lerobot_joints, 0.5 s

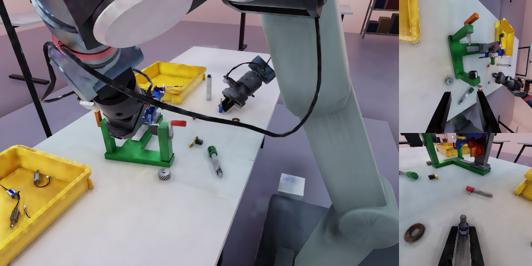R joints 0 -53 26 -71 -156 48 132, 215 -285 17, 49 72 -49, 83 -56 -1, 15. L joints -24 102 -38 -129 103 20 60, 284 217 206, 26 -56 -79, 1 -81 58, 43. Camera -87 676 538, 33 -77 -54, -92 -39 -1
{"right_j1.pos": -0.3, "right_j2.pos": -52.9, "right_j3.pos": 25.9, "right_j4.pos": -70.8, "right_j5.pos": -155.8, "right_j6.pos": 47.6, "right_j7.pos": 132.5, "right_grip.pos": 34, "left_j1.pos": -24.1, "left_j2.pos": 102.2, "left_j3.pos": -37.7, "left_j4.pos": -128.6, "left_j5.pos": 102.7, "left_j6.pos": 20.3, "left_j7.pos": 60.3, "left_grip.pos": 94}

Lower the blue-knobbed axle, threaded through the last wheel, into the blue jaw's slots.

{"right_j1.pos": 5.0, "right_j2.pos": -58.5, "right_j3.pos": 23.5, "right_j4.pos": -81.8, "right_j5.pos": -157.2, "right_j6.pos": 43.3, "right_j7.pos": 135.1, "right_grip.pos": 0, "left_j1.pos": -24.1, "left_j2.pos": 102.2, "left_j3.pos": -37.7, "left_j4.pos": -128.6, "left_j5.pos": 102.7, "left_j6.pos": 20.3, "left_j7.pos": 60.3, "left_grip.pos": 94}
